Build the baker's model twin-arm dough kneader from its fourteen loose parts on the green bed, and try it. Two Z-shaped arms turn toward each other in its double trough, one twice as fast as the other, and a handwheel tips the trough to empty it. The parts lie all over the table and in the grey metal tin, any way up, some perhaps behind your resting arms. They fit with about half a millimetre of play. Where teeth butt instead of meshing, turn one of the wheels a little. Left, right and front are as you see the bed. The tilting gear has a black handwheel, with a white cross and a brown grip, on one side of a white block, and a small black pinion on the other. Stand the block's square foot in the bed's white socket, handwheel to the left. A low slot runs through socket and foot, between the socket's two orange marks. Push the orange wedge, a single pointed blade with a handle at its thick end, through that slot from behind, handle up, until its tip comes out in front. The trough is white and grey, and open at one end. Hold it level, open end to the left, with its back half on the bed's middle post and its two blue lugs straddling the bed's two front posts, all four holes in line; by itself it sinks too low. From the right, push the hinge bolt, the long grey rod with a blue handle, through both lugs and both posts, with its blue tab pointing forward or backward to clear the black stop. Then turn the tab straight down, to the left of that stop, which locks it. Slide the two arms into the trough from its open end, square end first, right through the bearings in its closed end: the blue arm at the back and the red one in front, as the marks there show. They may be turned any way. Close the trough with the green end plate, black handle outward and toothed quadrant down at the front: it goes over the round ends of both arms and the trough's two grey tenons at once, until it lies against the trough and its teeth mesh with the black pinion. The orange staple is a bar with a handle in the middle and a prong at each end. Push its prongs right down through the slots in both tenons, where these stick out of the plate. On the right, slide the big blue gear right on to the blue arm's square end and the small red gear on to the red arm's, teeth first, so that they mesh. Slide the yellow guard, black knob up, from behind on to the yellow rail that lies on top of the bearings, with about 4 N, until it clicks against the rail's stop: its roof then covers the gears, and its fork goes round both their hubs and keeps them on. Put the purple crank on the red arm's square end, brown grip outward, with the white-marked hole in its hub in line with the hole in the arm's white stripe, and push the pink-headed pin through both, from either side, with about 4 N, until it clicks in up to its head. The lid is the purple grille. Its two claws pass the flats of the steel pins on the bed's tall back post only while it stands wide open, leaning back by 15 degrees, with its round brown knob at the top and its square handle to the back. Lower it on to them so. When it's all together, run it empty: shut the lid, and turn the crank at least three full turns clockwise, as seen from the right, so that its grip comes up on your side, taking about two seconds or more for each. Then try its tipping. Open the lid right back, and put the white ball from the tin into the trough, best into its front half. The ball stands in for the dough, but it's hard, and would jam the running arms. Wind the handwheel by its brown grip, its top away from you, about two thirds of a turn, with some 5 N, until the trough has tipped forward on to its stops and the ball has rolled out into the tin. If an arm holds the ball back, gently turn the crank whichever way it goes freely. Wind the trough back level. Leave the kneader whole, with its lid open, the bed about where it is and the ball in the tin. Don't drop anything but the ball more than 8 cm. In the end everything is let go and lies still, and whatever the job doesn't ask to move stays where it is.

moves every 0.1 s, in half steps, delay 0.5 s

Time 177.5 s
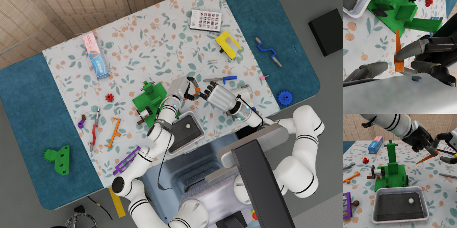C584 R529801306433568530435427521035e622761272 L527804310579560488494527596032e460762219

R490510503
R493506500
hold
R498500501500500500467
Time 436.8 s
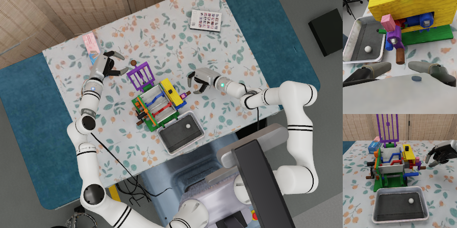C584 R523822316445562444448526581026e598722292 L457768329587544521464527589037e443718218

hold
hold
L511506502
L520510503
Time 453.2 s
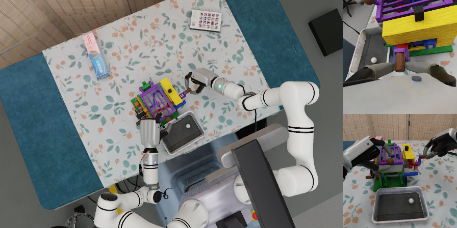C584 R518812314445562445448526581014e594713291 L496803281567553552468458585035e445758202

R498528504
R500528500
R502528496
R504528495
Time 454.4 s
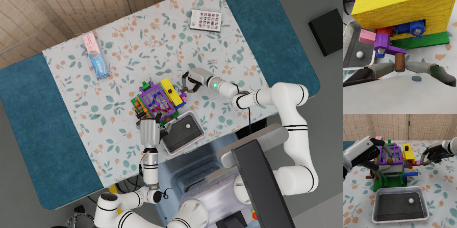C584 R517825315445562445448526581014e593726292 L496803281567553552468458585035e445758202

R514494479
R514490479
R514486482
R512482483
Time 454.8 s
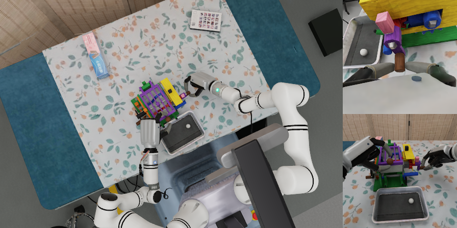C584 R520827310445562445448526581014e595726292 L496803281567553552468458585035e445758202

R510478487
R508476491
R504476495
R503476498
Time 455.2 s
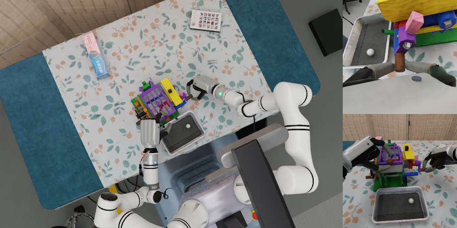C584 R522825307445562445448526581014e596724292 L496803281567553552468458585035e445758202

R500474503
R496474505
R494476509
R492476513
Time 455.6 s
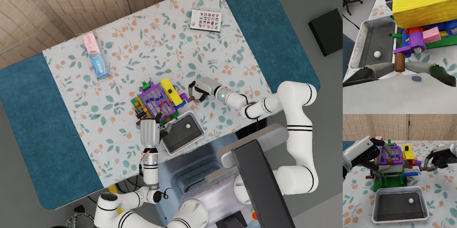C584 R523820305444562445448526581014e597720292 L496803281567553552468458585035e445758202

R489478518
R486480521
R484486525
R482488526
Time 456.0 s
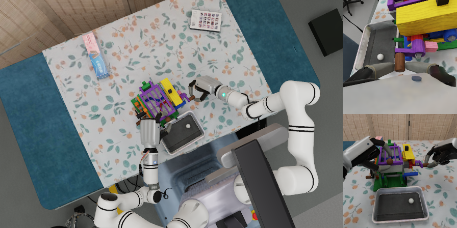C584 R523816306445562445448526581014e597715291 L496803281567553552468458585035e445758202

R482492529
R482496529
R485506524
R486510521
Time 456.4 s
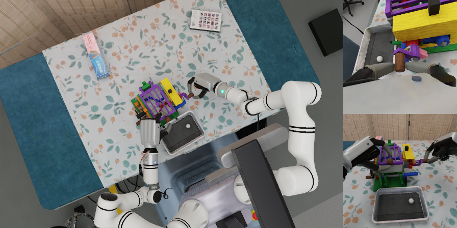C584 R521813309445562444448527581014e596713291 L496803281567553552468458585035e445758202

R488516517
R489520516
R493514508
R498506501
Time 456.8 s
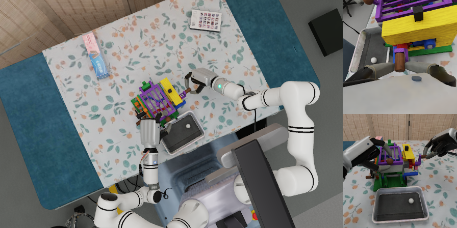C584 R518812314445562445448526581014e595713291 L496803281567553552468458585035e445758202

hold
hold
R498512501
R496522505
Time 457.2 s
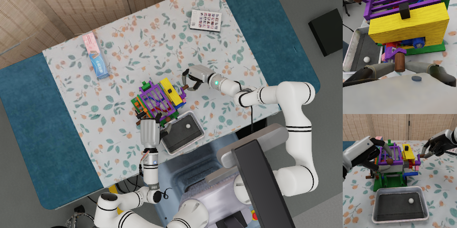C584 R516815317445563445448526581014e593716292 L496803281567553552468458585035e445758202

R498528504
R500528500
R502528496
R505528494
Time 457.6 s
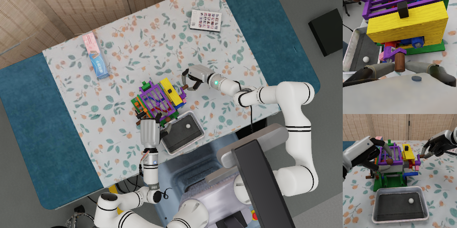C584 R516815317445563445448526582014e593718292 L496803281567553552468458585035e445758202

R507524490
R508522487
R511518484
R513518480
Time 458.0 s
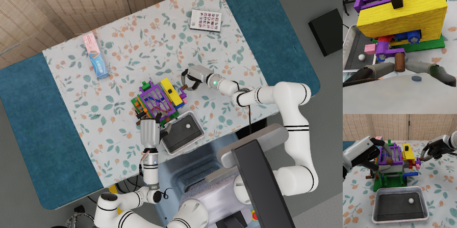C584 R515821317445562445448526581014e593722292 L496803281567553552468458585035e445758202

R513512480
R514506479
R514500479
R514498479
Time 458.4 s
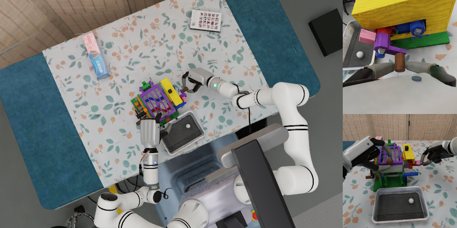C584 R517825315445562445448526581014e594726292 L496803281567553552468458585035e445758202

R514492479
R514488479
R514484482
R512482486
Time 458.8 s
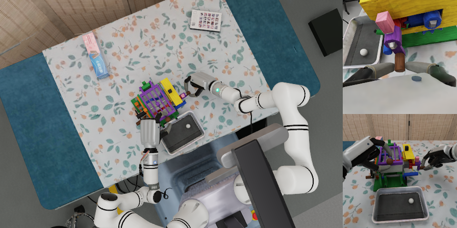C584 R519827311445562445448526581014e595727292 L496803281567553552468458585035e445758202

R509480488
R508478491
R505474496
R503474498
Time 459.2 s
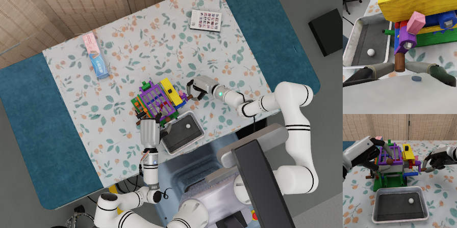C584 R522824307445562445448526581014e597724292 L496803281567553552468458585035e445758202

R500474503
R498474507
R493474510
R491476514
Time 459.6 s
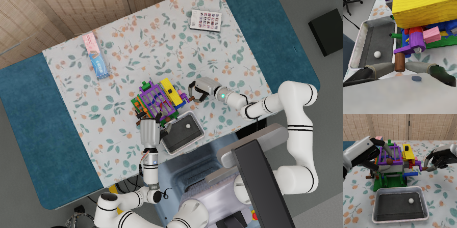C584 R523819305444562445448526581014e598720292 L496803281567553552468458585035e445758202

R489478518
R487480522
R484484525
R483488528
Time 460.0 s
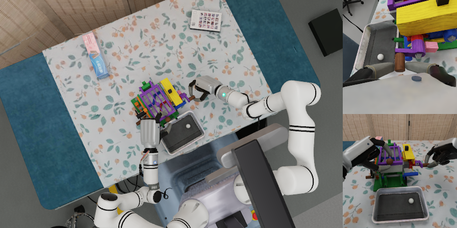C584 R523816306445562444448527581014e598716291 L496803281567553552468458585035e445758202

R482492529
R480496530
R484506525
R486512521
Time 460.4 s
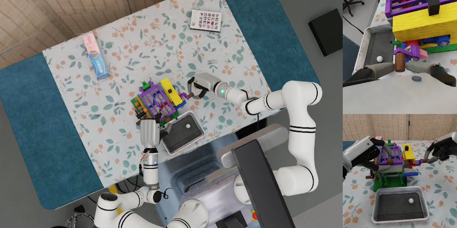C584 R521813309446562444448527581014e597713291 L496803281567553552468458585035e445758202

R488516517
R491520514
R493524510
R495526506
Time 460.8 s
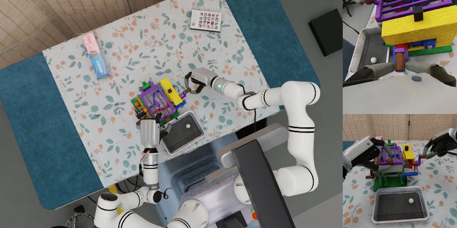C584 R517813314445562445448526581014e595714291 L496803281567553552468458585035e445758202

R497528502
R500528500
R504528495
R505528494
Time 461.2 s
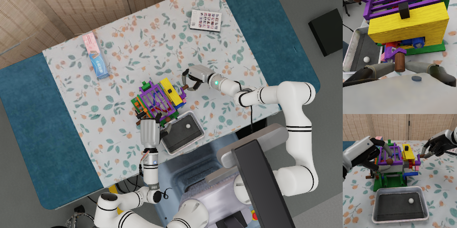C584 R515816317445562445448526581014e594718292 L496803281567553552468458585035e445758202

R507526490
R508522487
R511516484
R513516480
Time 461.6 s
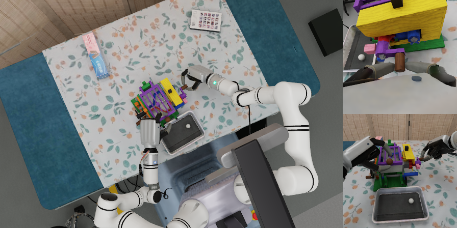C584 R515821317445562445448526581014e594723292 L496803281567553552468458585035e445758202

R514510479
R514506479
R509502488
R503500498
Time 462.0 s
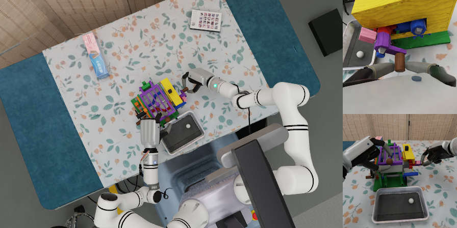C584 R517825315445562445448526581014e594726292 L496803281567553552468458585035e445758202

hold
hold
R501500502500500500537
R501500502500500500537
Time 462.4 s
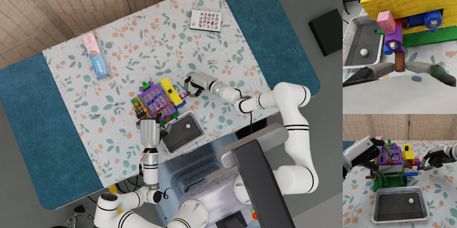C584 R519827311444562445448526581014e596727292 L496803281567553552468458585035e445758202

R501500502500500500525
R501498504500502500507
R501498504500502500505
hold
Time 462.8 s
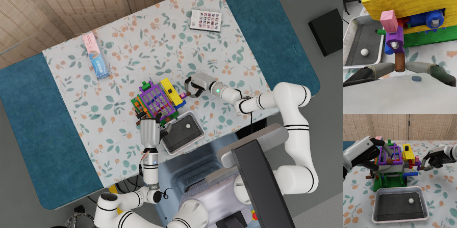C584 R519827311445562444448526581027e596727292 L496803281567553552468458585035e445758202

hold
hold
hold
hold
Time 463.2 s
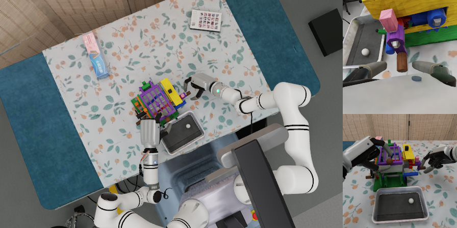C584 R519827311445562444448527581040e596727292 L496803281567553552468458585035e445758202

hold
R509490508
R516482515
R521476522
R520476520
R487458492500498500460
R454440465499498498460
R431428449499496498481
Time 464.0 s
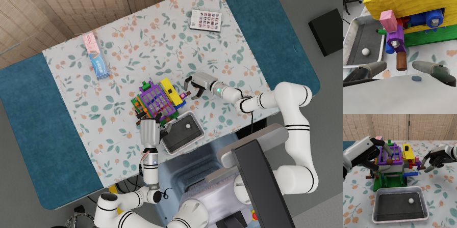C584 R521825313445562445449527582040e597725292 L496803281567553552468458585035e445758202

R435426454
R461456472
R486484491
R504502502
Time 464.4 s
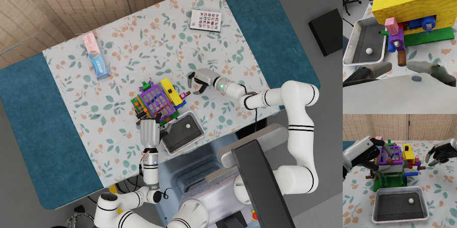C584 R519817311445562444448527581000e596718291 L496803281567553552468458585035e445758202

hold
R500504500
R500508500
R502510499
